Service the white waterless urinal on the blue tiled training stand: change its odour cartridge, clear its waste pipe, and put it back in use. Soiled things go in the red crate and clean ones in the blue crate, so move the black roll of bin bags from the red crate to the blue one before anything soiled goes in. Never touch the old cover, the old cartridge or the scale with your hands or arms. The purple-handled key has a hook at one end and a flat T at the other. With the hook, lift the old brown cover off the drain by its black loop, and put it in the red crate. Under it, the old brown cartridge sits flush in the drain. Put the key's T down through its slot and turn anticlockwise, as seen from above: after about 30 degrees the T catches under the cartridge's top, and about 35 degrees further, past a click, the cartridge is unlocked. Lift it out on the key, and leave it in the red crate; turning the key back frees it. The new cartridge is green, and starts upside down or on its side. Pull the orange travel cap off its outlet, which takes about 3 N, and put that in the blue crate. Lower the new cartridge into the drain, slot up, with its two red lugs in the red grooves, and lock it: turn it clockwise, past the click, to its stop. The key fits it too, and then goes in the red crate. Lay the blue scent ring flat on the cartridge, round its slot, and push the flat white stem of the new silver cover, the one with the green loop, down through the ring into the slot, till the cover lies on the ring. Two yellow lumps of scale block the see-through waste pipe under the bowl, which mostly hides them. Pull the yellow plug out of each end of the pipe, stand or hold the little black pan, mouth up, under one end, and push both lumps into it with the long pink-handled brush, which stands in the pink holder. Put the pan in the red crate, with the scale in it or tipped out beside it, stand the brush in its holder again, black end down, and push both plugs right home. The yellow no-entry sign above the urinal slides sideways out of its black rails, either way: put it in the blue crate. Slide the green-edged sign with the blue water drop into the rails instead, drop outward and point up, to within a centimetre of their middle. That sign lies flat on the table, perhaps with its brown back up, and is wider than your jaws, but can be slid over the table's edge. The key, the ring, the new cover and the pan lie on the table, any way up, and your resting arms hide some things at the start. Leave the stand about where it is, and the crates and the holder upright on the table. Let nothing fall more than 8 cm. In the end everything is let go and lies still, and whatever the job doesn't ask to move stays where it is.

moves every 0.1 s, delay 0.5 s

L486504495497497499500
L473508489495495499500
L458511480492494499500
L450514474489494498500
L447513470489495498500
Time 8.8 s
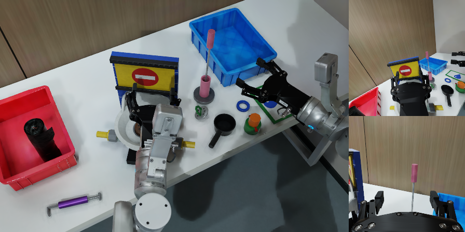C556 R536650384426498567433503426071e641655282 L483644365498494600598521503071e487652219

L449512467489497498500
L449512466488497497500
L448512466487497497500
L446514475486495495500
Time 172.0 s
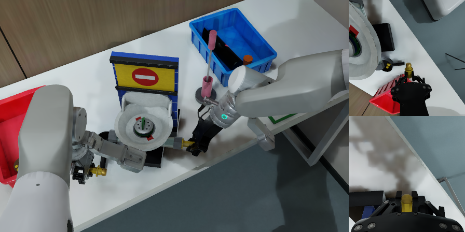C556 R505695360457590499513507599015e599594341 L445689345505598519488519403015e459597261

L511531509506505496490
L507519503502503498490
L503510499
L501502500
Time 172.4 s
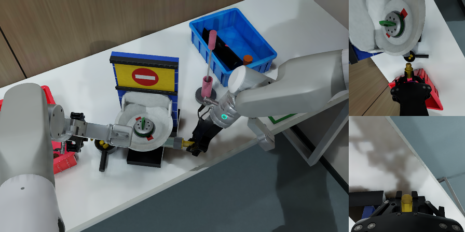C556 R505695360457590499513507599015e599594341 L439686365509586551493551414015e461601262

L502502500
L502502500
L502502500
L502502499
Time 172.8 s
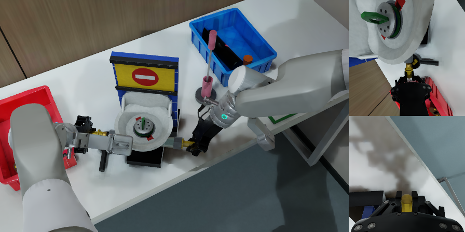C556 R505695360457590499513507599015e599594341 L441694367513583554491556417015e467608267

hold
hold
hold
hold
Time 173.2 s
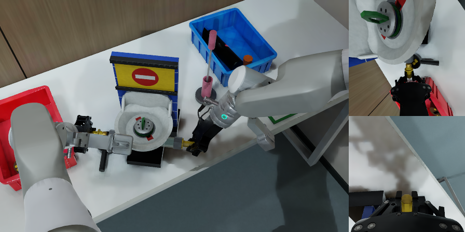C556 R505695360457590499513507599015e599594341 L442694367514583554491556417015e467608267

hold
hold
hold
hold
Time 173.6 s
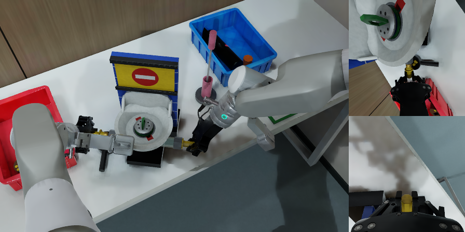C556 R505695360457590499513507599015e599594341 L442694367514583554491555417015e467608267

hold
L503500500
L506500500
L507499500
L508498500
L510499500
L513499500
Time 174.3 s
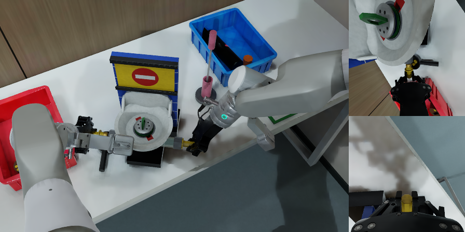C556 R505695360457590499513507599015e599594341 L443694367514583554491555417015e467608267

R498501501 L515500500
R497501501 L511501499
R497500501 L506500499
R496500501 L507500499
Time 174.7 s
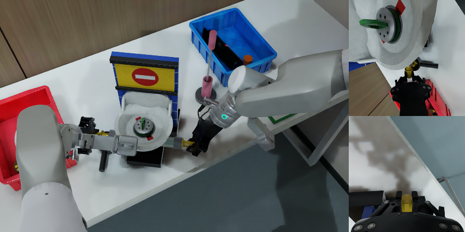C556 R505695360457590499513507599015e598594341 L443694367512583555492556417015e464607264

R496500501 L505500499
R496500501 L505500499
R496500501 L505500499
R497500501 L505500499
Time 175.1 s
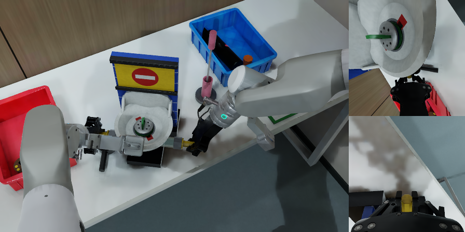C556 R505695360458591499513507599015e598594341 L448694367513583555492556417014e462606263

R497500501 L506500500
R497500501 L506500500
R497500501 L506500500
R497500501 L506500500
